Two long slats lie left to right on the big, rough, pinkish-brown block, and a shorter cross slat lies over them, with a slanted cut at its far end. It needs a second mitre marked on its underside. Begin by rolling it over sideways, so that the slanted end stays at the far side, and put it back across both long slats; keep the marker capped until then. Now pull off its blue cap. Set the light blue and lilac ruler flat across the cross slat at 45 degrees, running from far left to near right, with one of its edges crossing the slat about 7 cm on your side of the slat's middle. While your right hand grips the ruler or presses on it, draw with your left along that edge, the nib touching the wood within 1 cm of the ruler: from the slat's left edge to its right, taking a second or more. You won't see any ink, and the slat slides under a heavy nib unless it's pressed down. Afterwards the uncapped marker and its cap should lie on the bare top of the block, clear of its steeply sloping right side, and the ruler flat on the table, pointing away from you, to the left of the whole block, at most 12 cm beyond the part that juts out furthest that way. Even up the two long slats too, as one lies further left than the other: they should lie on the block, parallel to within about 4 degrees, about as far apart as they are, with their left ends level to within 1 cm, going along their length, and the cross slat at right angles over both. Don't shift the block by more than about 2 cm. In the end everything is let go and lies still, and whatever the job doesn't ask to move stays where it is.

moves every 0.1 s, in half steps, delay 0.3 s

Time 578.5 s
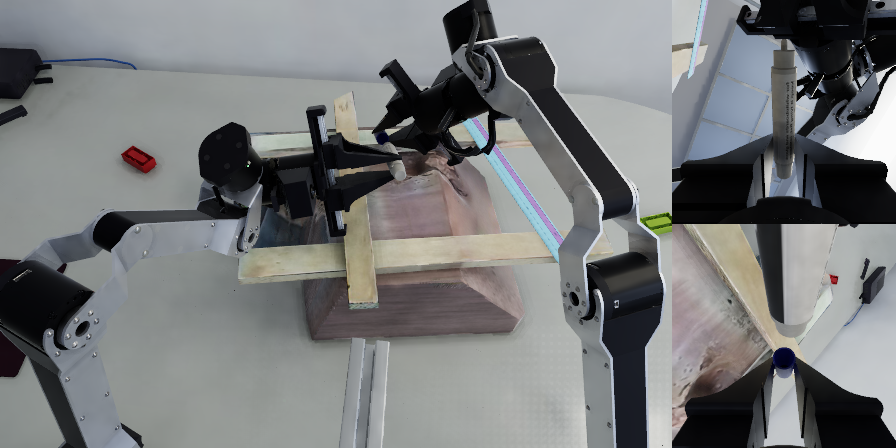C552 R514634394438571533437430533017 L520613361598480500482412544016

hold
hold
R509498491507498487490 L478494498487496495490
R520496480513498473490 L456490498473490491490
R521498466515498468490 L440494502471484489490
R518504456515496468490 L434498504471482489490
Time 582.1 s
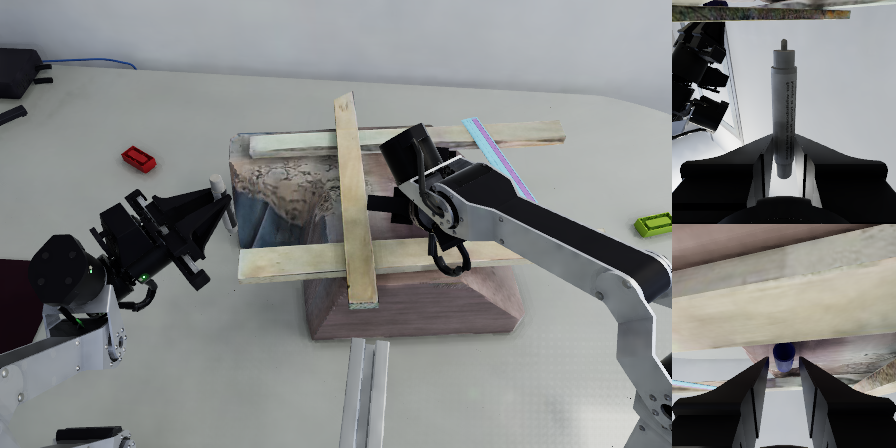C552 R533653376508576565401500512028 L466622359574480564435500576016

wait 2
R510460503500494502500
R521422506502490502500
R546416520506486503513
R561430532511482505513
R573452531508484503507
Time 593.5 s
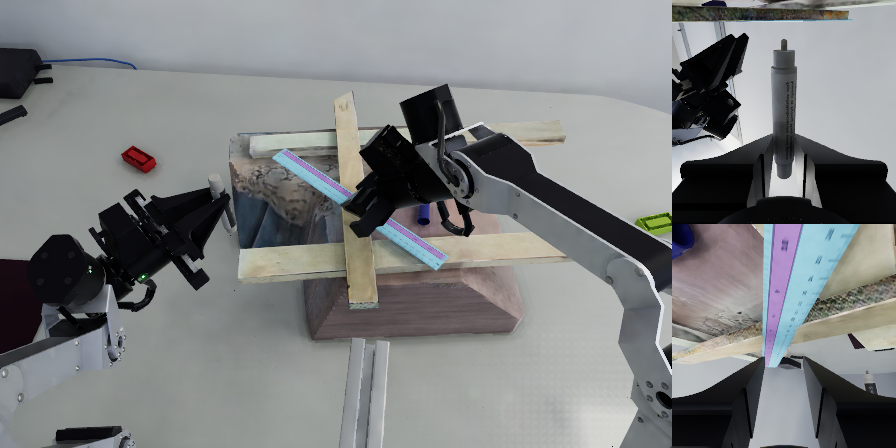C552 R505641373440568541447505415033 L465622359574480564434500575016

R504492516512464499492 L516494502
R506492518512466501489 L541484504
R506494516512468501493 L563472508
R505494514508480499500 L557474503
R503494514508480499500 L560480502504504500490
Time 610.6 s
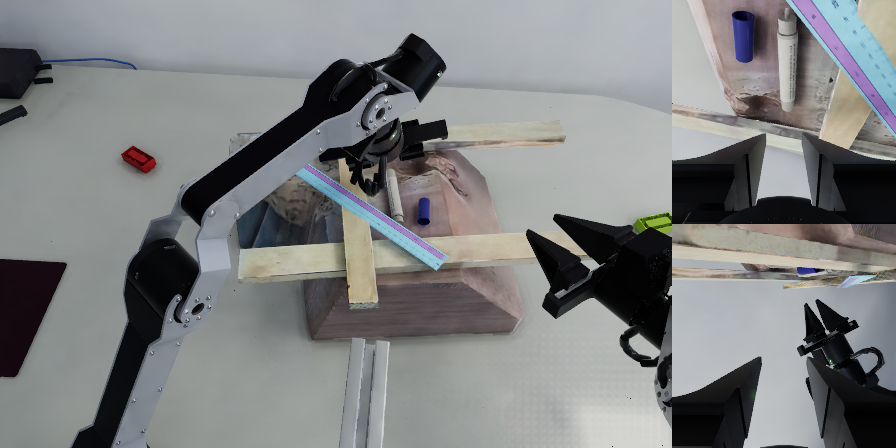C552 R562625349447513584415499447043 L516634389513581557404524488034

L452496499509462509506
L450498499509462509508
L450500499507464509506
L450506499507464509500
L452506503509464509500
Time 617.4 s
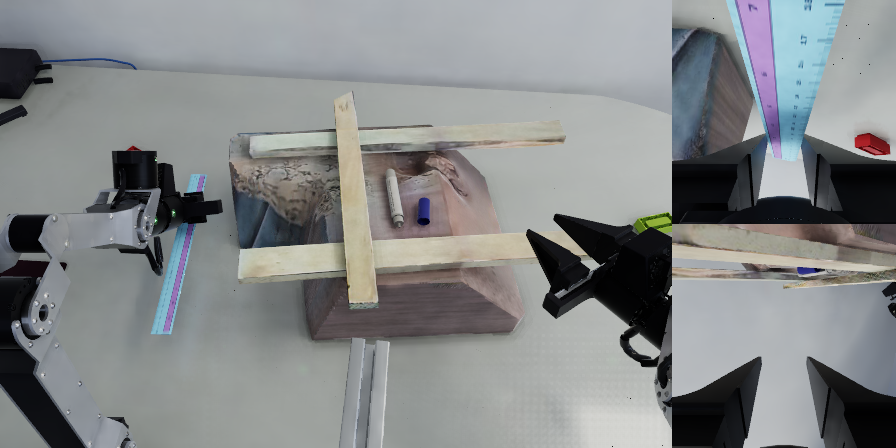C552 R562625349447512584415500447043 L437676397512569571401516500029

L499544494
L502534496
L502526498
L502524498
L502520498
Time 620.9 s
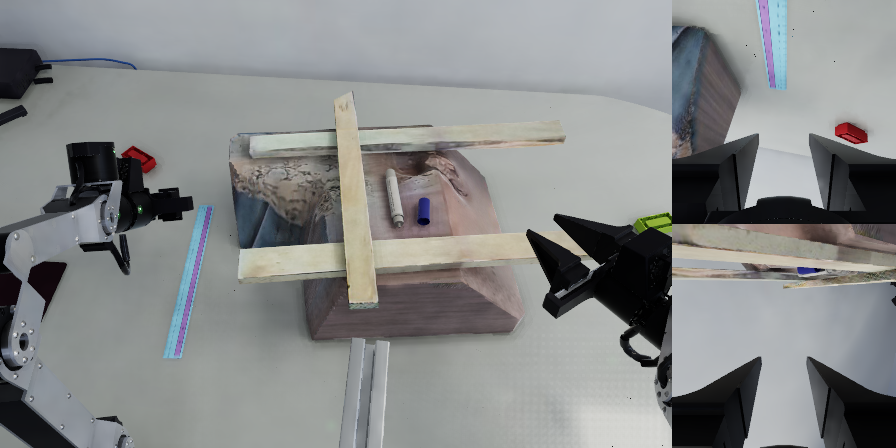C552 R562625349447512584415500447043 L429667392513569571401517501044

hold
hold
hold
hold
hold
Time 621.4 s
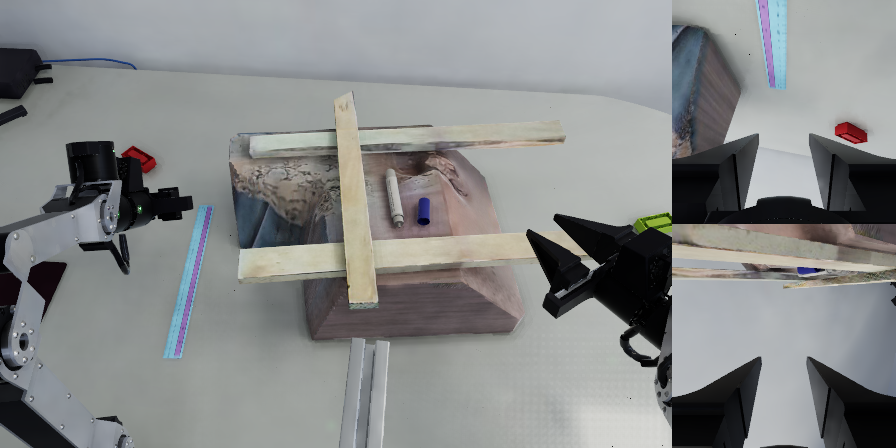C552 R562625349447512584415500447043 L429667392513569571401517501044

hold
hold
hold
hold
hold
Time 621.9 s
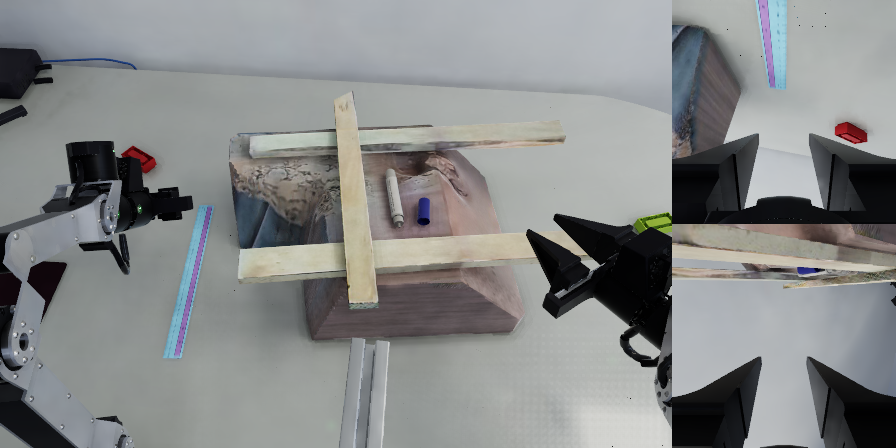C552 R562625349447512584415500447043 L429667392513569571401517501044

done
